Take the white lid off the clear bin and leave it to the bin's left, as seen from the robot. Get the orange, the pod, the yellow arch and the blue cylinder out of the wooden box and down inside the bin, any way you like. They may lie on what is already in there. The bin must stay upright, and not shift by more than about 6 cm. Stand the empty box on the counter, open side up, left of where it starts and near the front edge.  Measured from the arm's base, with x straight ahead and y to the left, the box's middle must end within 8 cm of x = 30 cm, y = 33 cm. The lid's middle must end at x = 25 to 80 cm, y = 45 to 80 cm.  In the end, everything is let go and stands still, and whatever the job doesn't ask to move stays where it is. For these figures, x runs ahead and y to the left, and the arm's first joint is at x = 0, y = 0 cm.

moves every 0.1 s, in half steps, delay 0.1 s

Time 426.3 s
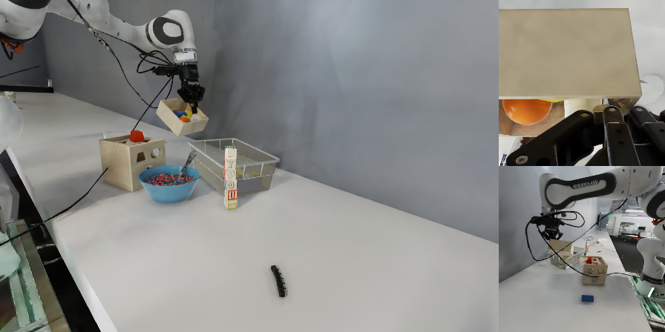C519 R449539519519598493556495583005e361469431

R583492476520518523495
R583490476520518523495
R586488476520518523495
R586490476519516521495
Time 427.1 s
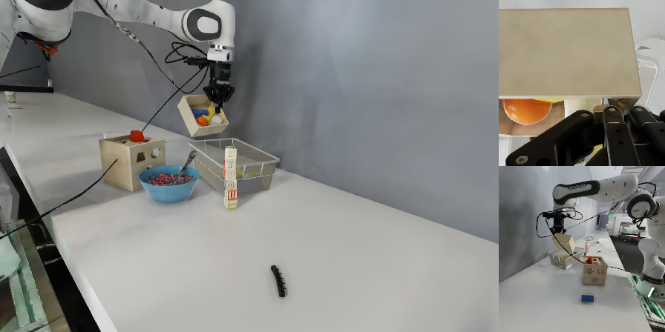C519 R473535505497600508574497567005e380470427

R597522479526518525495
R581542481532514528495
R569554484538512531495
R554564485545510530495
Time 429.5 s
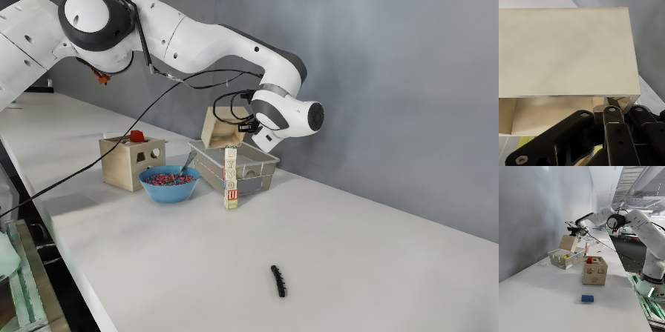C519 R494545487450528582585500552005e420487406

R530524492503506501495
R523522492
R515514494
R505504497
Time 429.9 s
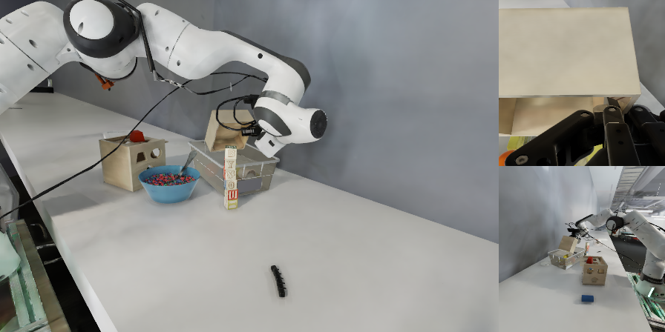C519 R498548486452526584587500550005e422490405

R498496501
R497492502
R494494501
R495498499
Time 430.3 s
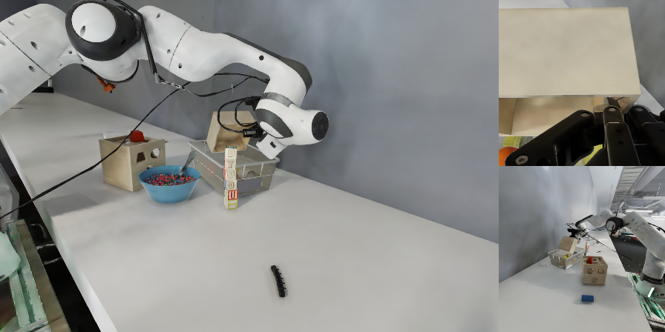C519 R499548486452526584587499550005e423491405

R495500499
R495500499
R495500499
R495500499
R495500499
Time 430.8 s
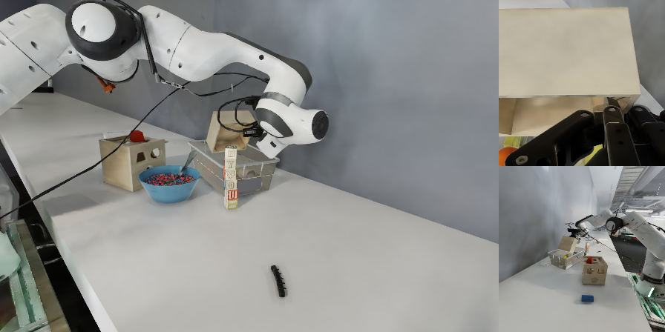C519 R498548486452526584586499550005e423491405

R495500499
R496498498
R497498499
R497496499
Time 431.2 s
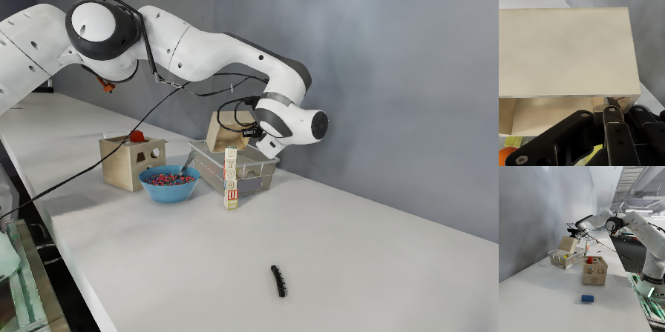C519 R498548486452526584586499550005e423491406

hold
hold
hold
hold
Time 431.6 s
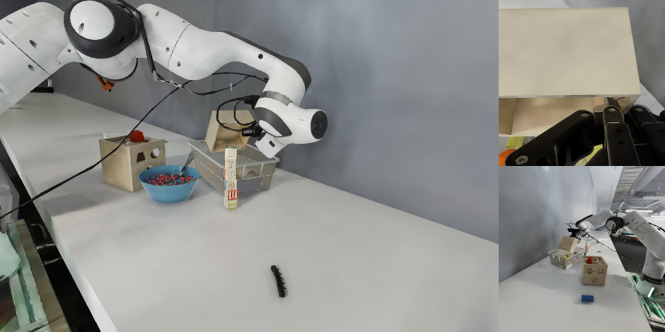C519 R498548486452526584587500550005e422490406

R502504499
R503504501
R492480518485496490495
R481456536471494482495
R467426558455490470495
R457402578445490460495
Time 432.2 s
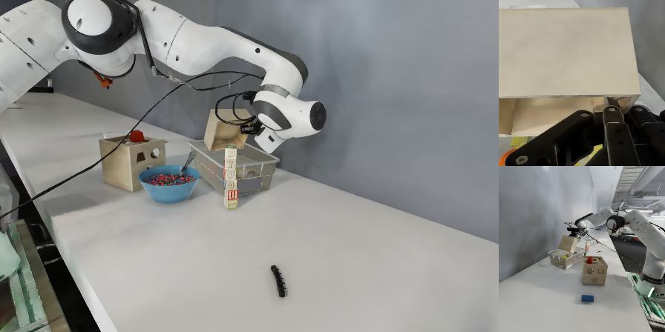C519 R496546488451533580585501552005e419487407

R436400585444486454495
R420410585444484451495
R397440577452480452495
R383468569460476454495
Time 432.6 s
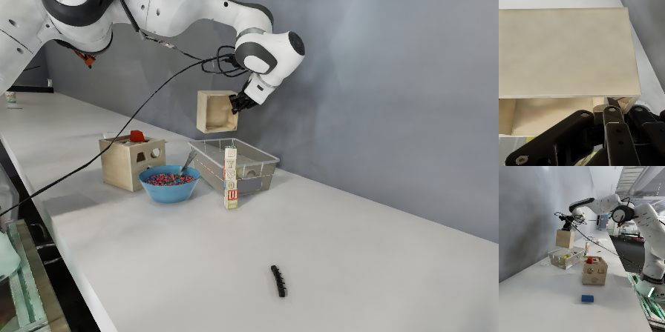C519 R484531500455565562580498560005e405475413

R371492560466474457495
R364504552471474461495
R358506546475472461495
R356502546476472463495
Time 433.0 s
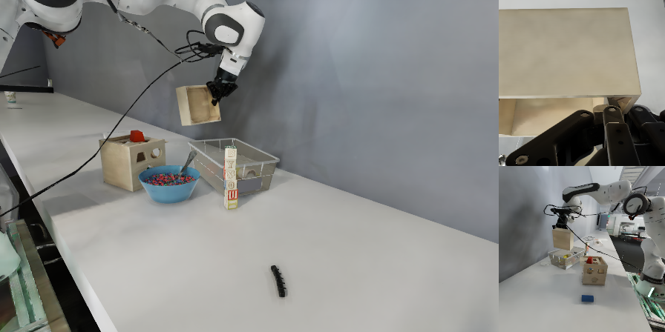C519 R464528511465584541570494571005e389466416

R353498545478470462495
R351496546478470462495
R352494548478470462495
R353494549479470464495
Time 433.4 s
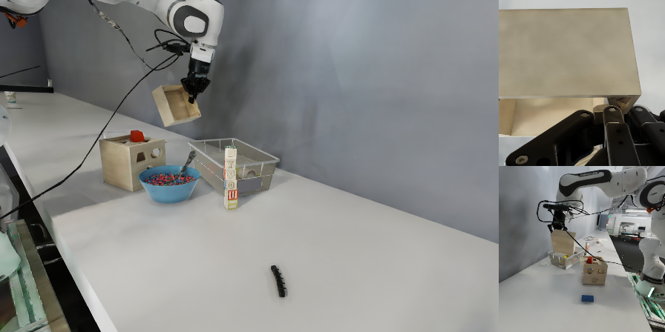C519 R441528518477595523557493582005e375459414

R356496550481470463495
R358498549480468461495
R356504538482466460495
R353508533485462458495
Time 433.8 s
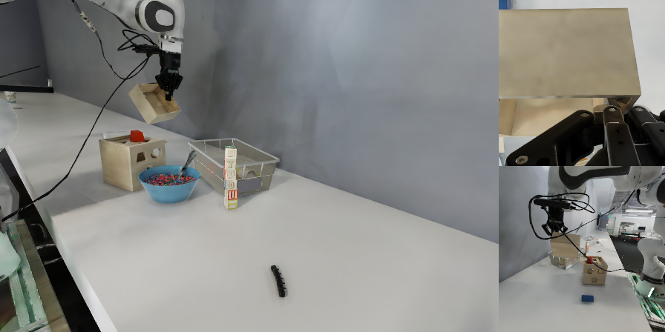C519 R417528525494599508542495591005e366456413

R353514517488458459495
R353520501492456458495
R357528480496452461495
R359534463500450463495
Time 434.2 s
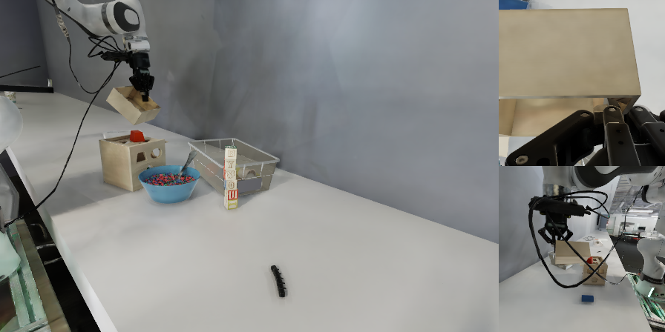C519 R394532527515599500521496598005e358454410

R364540447503448466495
R367544433505446469495
R371546424506446471495
R374548420506444471495
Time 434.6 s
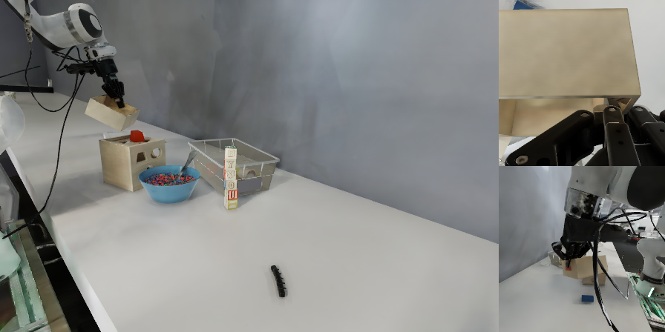C519 R373539520534594505495496600005e355450400

R375548419508444470495
R376548421508444470495
R380556423508446470495
R386562429508448470495
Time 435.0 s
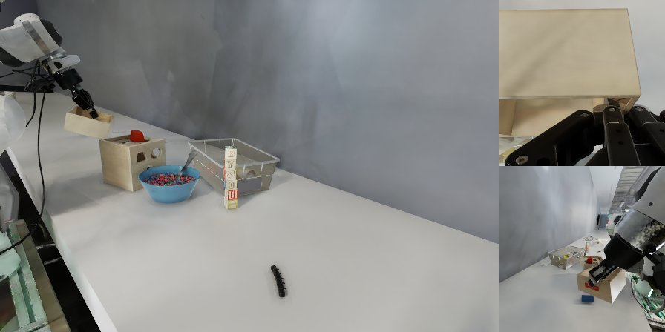C519 R353548508546587519468497595005e356447389

R405580439511454471495
R425596449512460472495
R450602464512470477495
R467606478510478481495
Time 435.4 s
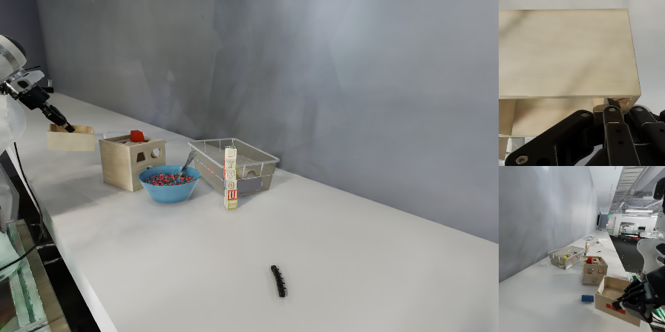C519 R338561496553577534447499585005e354447386

R480596493508484486495
R485588506506490490495
R487570514503494494495
R489556520502496496495
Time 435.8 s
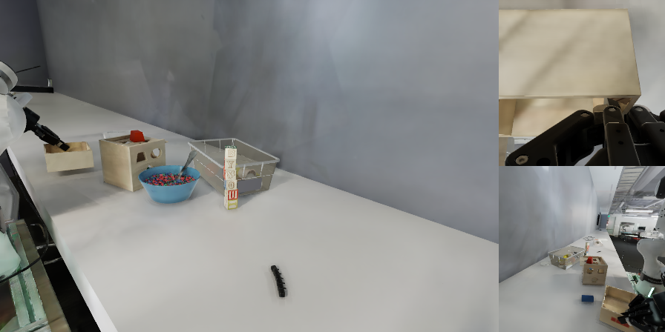C519 R335575491556572542441499580005e350448391

R488534523
R489518525
R490506527
R490504527
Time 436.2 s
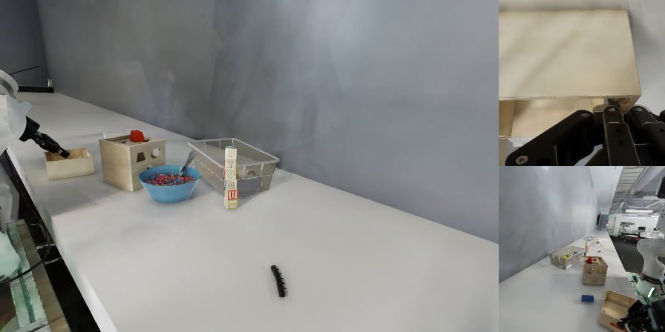C519 R335581491556571543440500580005e347449395

R490504527
R491504524
R495504519
R498504513
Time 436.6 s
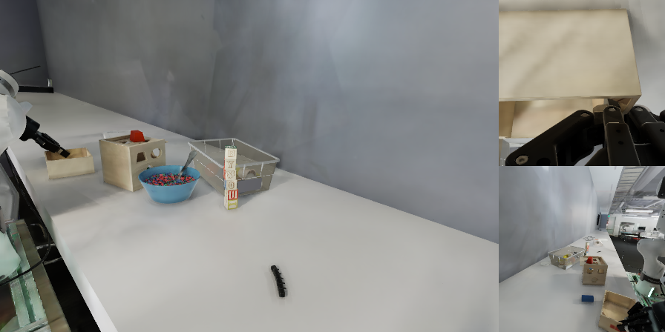C519 R334581493556570544439499580005e346450396

R500504504
R502504499
R502504496
R504504495
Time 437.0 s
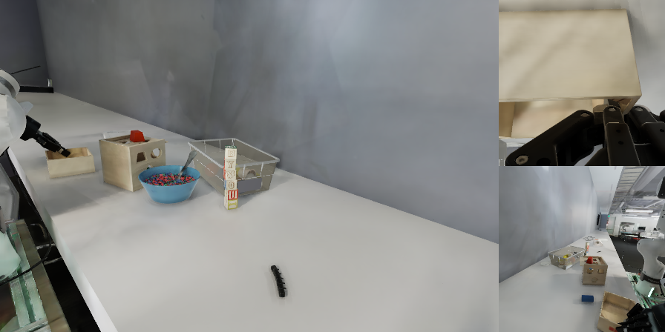C519 R334581494556570544439499580005e346450397

R504504495
R504504495497498499525
R504504495497498499525
R504504495497498499524
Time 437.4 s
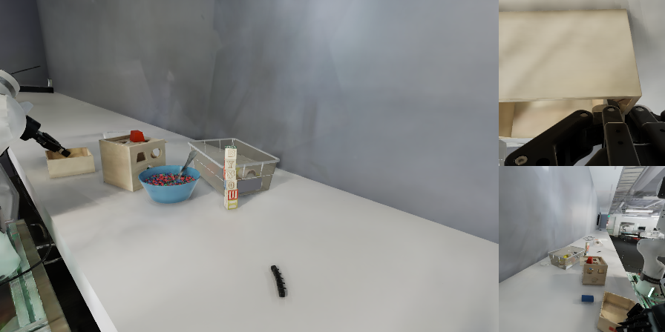C519 R334581494556570544439499579011e345450397

R501498497498500501515
R499492498500500500507
R497490499
R497490499
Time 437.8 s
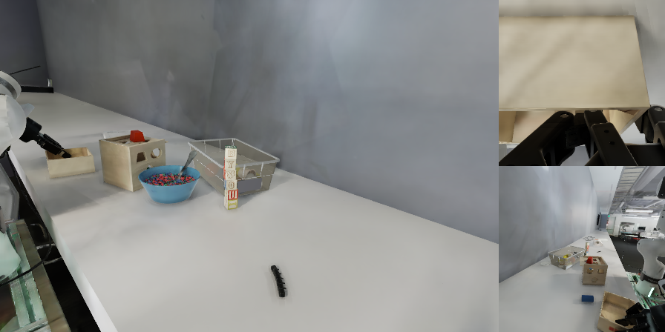C519 R334582494556571543439500579031e345450398

R497490499
R497490499
R499492498
R499494498
R500498496
R494468490
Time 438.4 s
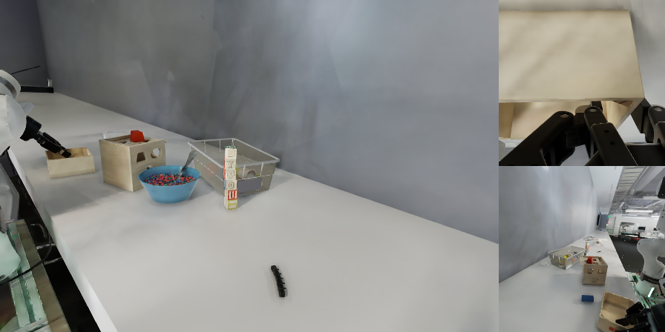C519 R334581494556571544439500579031e346450397

R486436483
R481406479
R479386475
R478380473
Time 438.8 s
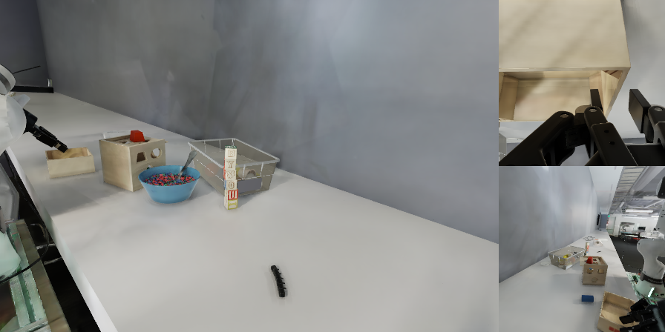C519 R331573493556571543439500579031e348449392

R480384472
R489420476
R496456484
R501486490
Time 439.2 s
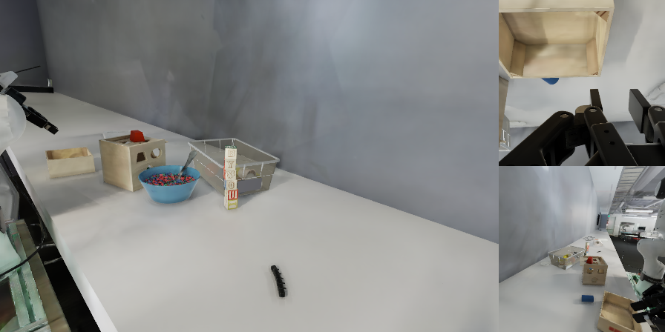C519 R328557491555571544438499579031e354446382

R502504492
R502508492
R503508494
R501506495
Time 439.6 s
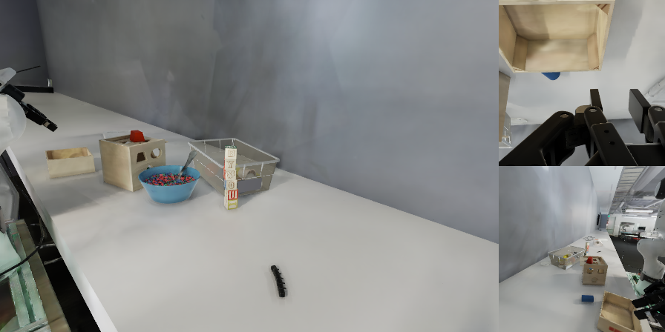C519 R328556490555571544439499579031e355446380

R499506498
R498504501
hold
hold
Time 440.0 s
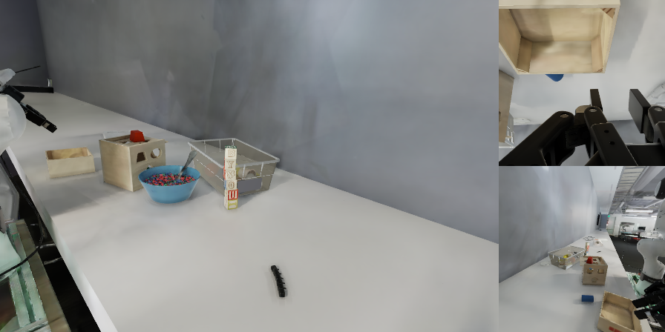C519 R328557489556571543439500579031e354446380

R500498504
R500498504
R500498504
R500498504
R499498503
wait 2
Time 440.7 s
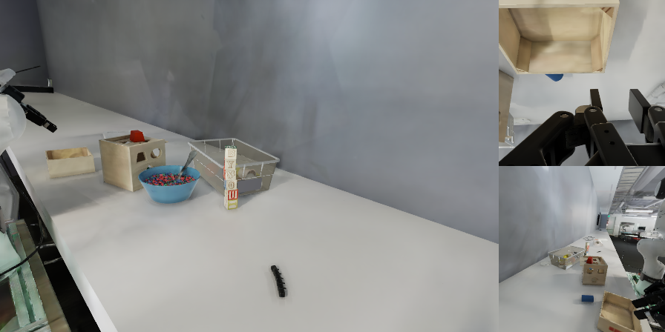C519 R328556489556571543439500579031e354446381

hold
hold
hold
hold
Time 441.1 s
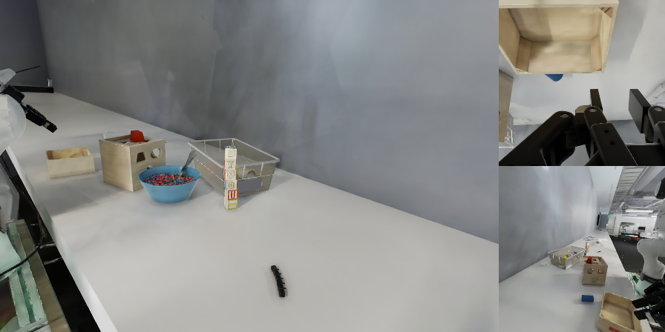C519 R328557489556571543439500579031e354446381

hold
hold
hold
hold
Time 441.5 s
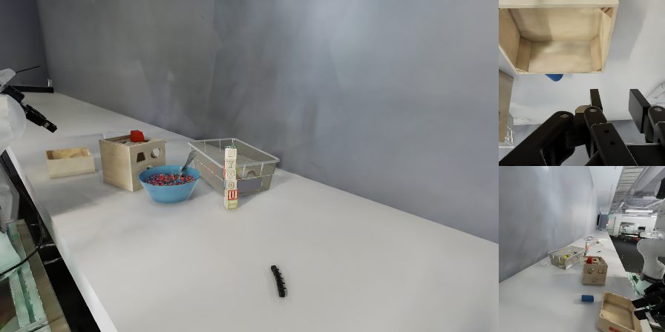C519 R328557489556571543439500579031e354446381

hold
hold
hold
hold
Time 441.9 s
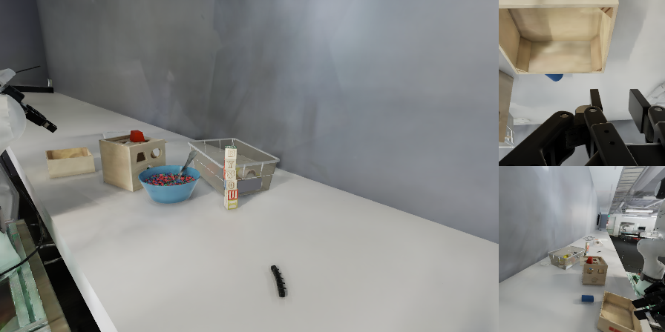C519 R328557489556571543439500579031e354446381

done
